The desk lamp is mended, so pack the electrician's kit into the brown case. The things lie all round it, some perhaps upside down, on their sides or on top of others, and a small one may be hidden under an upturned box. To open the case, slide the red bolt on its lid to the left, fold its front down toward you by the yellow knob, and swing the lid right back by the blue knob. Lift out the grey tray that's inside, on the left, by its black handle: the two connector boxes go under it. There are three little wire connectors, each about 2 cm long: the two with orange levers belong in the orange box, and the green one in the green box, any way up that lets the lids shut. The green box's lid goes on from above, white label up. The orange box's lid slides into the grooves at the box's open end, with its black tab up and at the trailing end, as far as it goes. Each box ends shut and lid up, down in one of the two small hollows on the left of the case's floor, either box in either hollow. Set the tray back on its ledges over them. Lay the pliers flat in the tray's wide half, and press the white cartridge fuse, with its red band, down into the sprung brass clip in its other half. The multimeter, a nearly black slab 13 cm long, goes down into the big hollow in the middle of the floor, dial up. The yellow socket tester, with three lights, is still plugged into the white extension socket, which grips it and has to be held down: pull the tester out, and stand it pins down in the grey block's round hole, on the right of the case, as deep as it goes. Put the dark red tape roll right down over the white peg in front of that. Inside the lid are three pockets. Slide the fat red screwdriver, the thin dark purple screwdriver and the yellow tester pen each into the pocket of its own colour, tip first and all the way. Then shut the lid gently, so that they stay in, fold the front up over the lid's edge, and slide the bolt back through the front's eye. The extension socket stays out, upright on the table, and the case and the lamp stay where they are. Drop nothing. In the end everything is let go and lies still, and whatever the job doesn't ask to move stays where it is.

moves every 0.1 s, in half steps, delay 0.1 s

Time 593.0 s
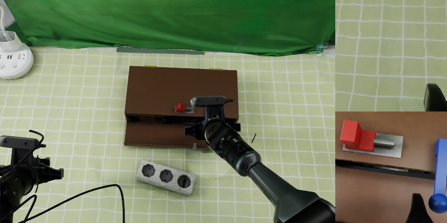C565 R528737349495587549600500509035 L424718317504583555600499494023

R501468484
R501482490
R502492494
R500494496
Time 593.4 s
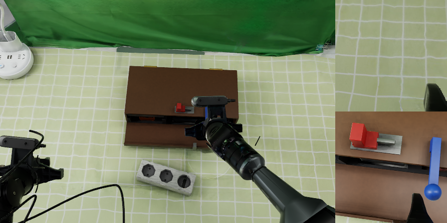C565 R528734347495587549600501508035 L424718317504583555600499494023

R500494496
R500494496
R500496498
hold
hold
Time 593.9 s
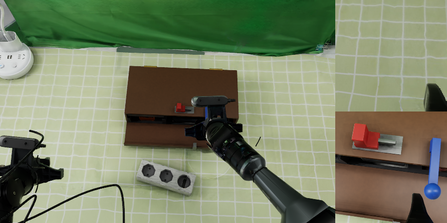C565 R528733347495586550600501509035 L424718317504583555600499494023

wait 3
R519498483490502499500
R540494468480504497500
R555502451472504498500
R569514446468506498500
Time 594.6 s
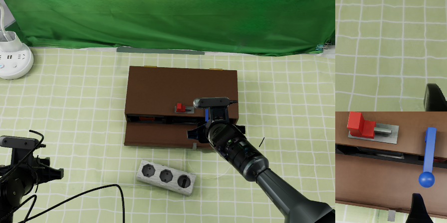C565 R531732344496589544600500509035 L424718317504583555600499494023

R563520450470506498500
R550536461474504497500
R536544472480504497500
R529546478486504499500
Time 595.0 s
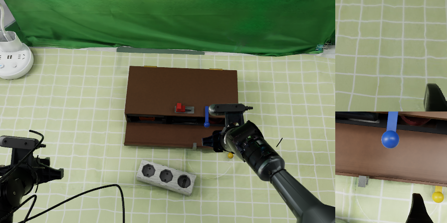C565 R540735336498595530600501506035 L424718317504583555600499494023

R525542483488504499500
R518536491492502500500
R514530497494502500500
R510528499
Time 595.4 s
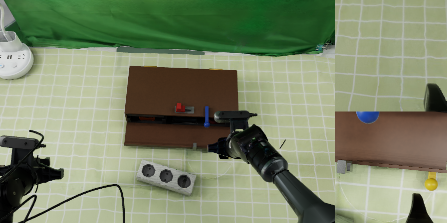C565 R544741332499597523600500506035 L424718317504583555600499494023

R510528499
R508528502496502500500
R508526502
R508524502
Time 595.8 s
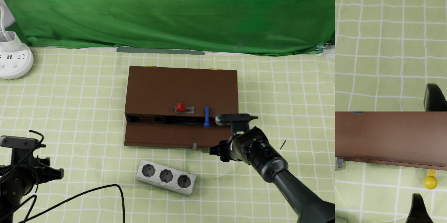C565 R545744331499598522600500506035 L424718317504583555600499494023

R508524502496502500500
R506518504
R504514504
R504510504
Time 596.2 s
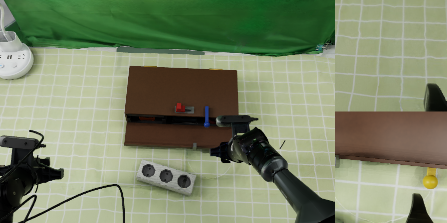C565 R546746330499598520600500506035 L424718317504583555600499494023

R504508504
R504510504
R502510504
R502508504
R502504504
hold
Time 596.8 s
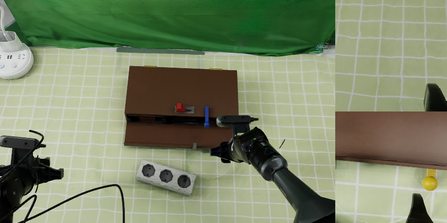C565 R546747331499598520600500505035 L424718317504583555600499494023

hold
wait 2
R498516504
R498534508
R499544510
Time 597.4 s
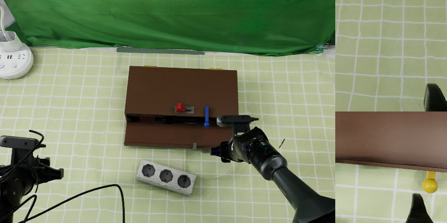C565 R546749332499598520600500505035 L424718317504583555600499494023

R500544508
R500540508
R502538508
R502526506
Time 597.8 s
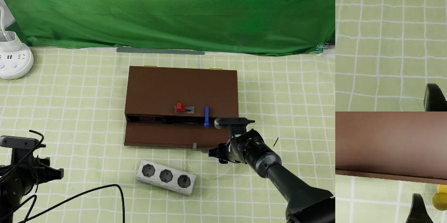C565 R545756333498598519600501505035 L424718317504583555600499494023

R504512502
R504502500
R504500500
R504500500502502498495
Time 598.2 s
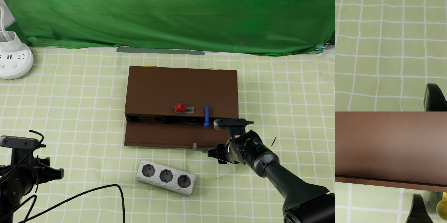C565 R545758333498598519600501505035 L424718317504583555600499494023

R504500500502502498495
R504500500502500498492
R500500500500500500492
R498498500500500500492
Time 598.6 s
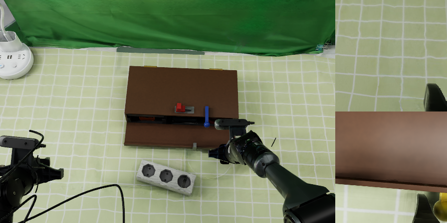C565 R546758333499598520600500504026 L424718317504583555600499494023

R498498500500500500492
R498498500500500500492
R498498500500500500492
R498498500500500500493
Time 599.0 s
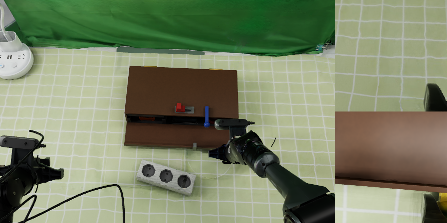C565 R546758333499598520600500504017 L424718317504583555600499494023

R498498500500500500495
R500498500500500500495
R500476502506500502506
R498456504512500501500
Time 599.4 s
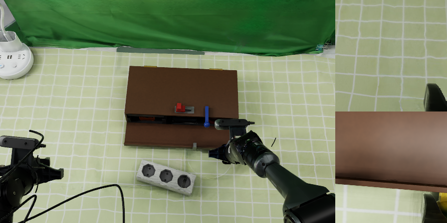C565 R546758333499598520600500504017 L424718317504583555600499494023

R499436512516500501500
R501424522520500501500
R504422534522498501500
R505422546522500501500
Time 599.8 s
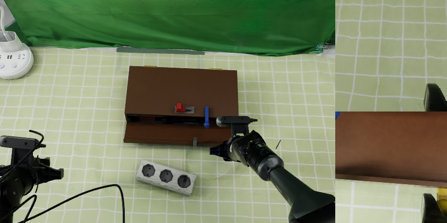C565 R546750335499596528600500504017 L424718317504583555600499494023

R503424558524498501500
R502426570526500503500
R503430586530500502500
R503432598534498504500
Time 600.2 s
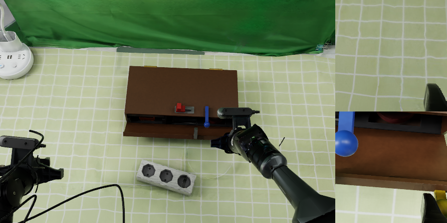C565 R547744340500595532600499504017 L424718317504583555600499494023

R502446600534498504500
R501464596532498504500
R501480584528498502500
R500490574524498503500
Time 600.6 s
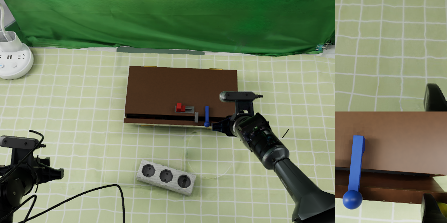C565 R547737351499590544600499503017 L424718317504583555600499494023

R499498550516498503500
R500502532510498503500
R499502520506498502500
R499502518
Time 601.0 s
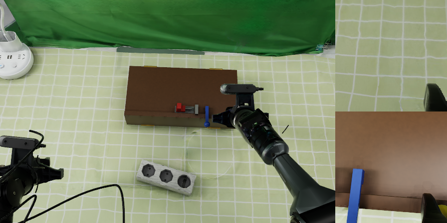C565 R547736357499587550600500504017 L424718317504583555600499494023

R499502516
R499504516
R499502512504498502521
R499502510504500502521
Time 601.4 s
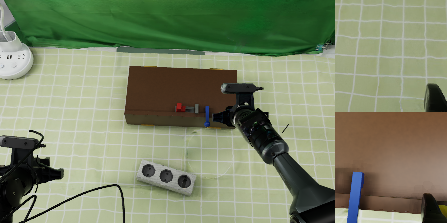C565 R547736359498586551600500504026 L424718317504583555600499494023

R500500506502500500511
hold
R504498496
R502498496
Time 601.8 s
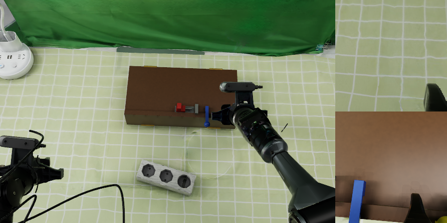C565 R547737360497585552600500505037 L424718317504583555600499494023

R501482482496500498500
R500464468
R498452462494500500500
R496448458494500502500
R492468468
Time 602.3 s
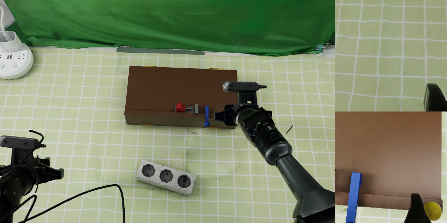C565 R548731357499586551600499503037 L424718317504583555600499494023

R491482480
R491492490
R492494494
R492492494
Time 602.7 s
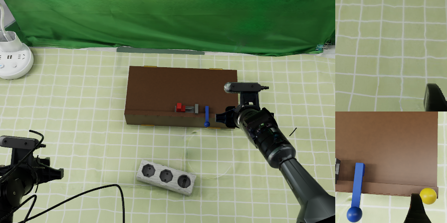C565 R548729354499587549600500503037 L424718317504583555600499494023

R494494496
R496496498
hold
hold
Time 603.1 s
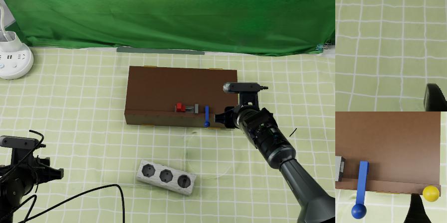C565 R547728354498587549600500503037 L424718317504583555600499494023

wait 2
R480492501500500502495
R458486504502502502495
R434484506502504506495
R424488508500508506500
R432496508498508504500
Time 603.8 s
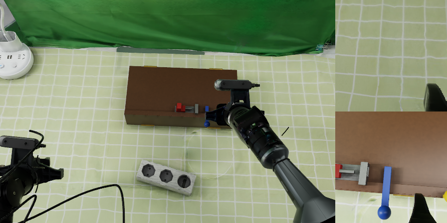C565 R539724354495586551600503503031 L424718317504583555600499494023

R432504510498508504500
R428510510500508504500
R428512510500508504500
R434514510500506502500
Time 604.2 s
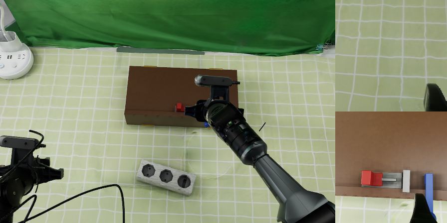C565 R526723356494585552600507500030 L424718317504583555600499494023

R446514509500506502500
R458514508
R466514508500506500500
R478514505
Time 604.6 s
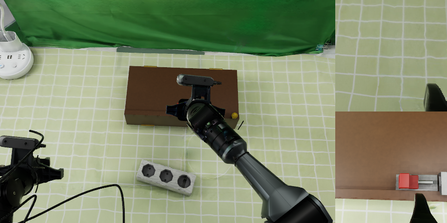C565 R515723357492585552599510498030 L424718317504583555600499494023

R484514505
R488514505
R488514507500502498500
R486514505
